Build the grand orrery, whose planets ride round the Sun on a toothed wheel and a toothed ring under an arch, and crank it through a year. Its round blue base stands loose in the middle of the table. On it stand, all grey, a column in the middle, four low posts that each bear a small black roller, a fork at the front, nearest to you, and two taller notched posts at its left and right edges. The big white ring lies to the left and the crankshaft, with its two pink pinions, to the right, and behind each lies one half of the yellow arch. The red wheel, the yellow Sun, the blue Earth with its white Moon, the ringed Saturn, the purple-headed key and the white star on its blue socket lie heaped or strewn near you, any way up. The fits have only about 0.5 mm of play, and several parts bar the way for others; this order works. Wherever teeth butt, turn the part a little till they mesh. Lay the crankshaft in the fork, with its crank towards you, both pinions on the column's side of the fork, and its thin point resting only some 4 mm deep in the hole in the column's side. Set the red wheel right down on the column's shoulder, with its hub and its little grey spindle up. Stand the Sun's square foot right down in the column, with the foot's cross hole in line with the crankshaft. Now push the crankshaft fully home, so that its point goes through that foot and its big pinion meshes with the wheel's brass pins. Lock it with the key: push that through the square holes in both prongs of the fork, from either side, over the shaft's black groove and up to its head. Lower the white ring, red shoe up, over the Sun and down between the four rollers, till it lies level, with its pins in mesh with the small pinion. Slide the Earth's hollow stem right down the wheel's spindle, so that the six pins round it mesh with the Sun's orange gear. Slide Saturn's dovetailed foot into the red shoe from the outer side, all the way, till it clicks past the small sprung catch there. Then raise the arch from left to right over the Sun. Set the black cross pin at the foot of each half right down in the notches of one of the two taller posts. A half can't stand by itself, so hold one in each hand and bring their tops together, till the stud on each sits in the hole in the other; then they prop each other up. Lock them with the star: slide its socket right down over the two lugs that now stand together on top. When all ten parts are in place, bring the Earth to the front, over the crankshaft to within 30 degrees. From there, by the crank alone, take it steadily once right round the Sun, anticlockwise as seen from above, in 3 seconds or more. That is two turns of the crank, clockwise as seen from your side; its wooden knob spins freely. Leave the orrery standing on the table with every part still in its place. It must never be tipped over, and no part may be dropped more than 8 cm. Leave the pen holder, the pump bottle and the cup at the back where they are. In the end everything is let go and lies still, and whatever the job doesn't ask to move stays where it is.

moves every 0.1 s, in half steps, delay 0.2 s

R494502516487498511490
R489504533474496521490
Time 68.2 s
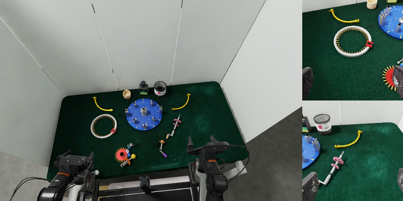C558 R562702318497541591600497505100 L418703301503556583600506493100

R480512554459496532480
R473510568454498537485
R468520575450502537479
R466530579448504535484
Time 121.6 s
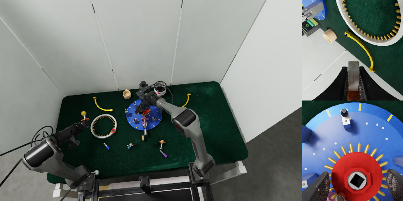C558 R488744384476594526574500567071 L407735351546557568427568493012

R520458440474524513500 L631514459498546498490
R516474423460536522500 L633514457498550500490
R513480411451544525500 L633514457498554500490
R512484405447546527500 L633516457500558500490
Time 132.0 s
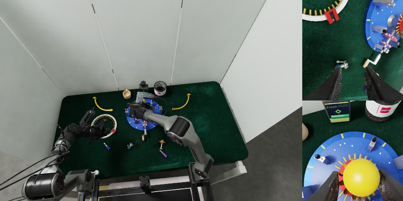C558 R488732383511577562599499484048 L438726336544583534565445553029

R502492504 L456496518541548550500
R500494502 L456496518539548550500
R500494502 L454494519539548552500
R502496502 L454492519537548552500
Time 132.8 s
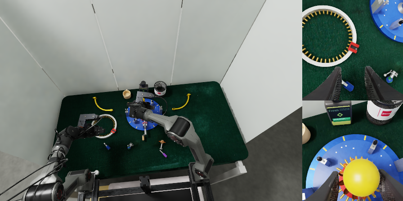C558 R488730384510576564599500484048 L425724339522584550597483485029

L479496510514516524500
L487498509509508513500
L491500509507502507500
L493498509508500505500
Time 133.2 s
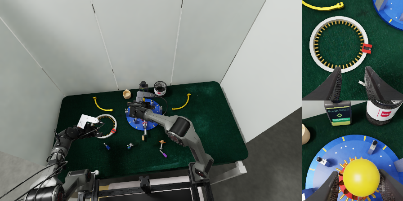C558 R488730384510576564599500484048 L422723340517583553596498472029

L495498510506500505500
L495498510506500503500
L495500508
L498500504
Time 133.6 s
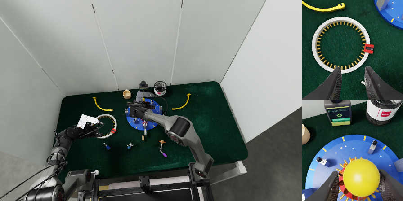C558 R488730384510576564599500484048 L422723340516582555596500471029

hold
hold
hold
R496508496
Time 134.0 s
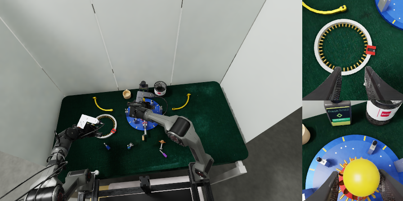C558 R488730384510576564599500484048 L421723341516581556595502470029

R495516493500498498490
R495518491
R497520494
R497522494
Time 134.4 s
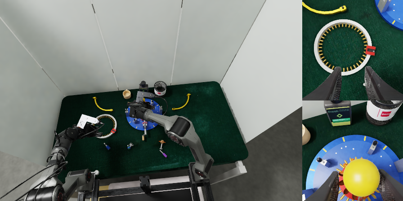C558 R488731384510576564599501484048 L421723341516581556596501471029

R497524494
R497526494
R497528494
R497530494
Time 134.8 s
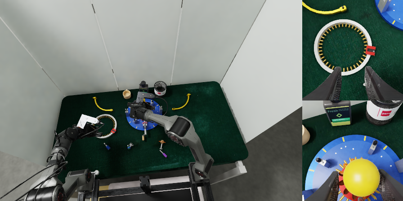C558 R488732384510576564599501483048 L421723341516581556596501471029

R497526494
R497522494
R497518494
R497518494
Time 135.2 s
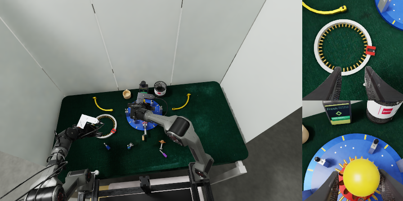C558 R488733384510576564599501483048 L421723341516581556596501471029

R497516494
R499516494
R499514494
R499514494
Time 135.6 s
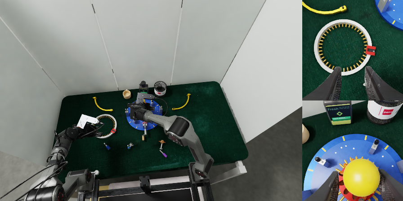C558 R488733384510575565599501484048 L421723341516581556596501471029

R501514494
R501512494
R501512494
R501512494
R500510496
R500510496
R500510496
R500510496
R500510496
R500510496
R500510496
R500510496
R500510496
R500500498
R500490500502500500490
R502484500498502500490
R504480498494502501490
R502480498
R504480500
R504480504
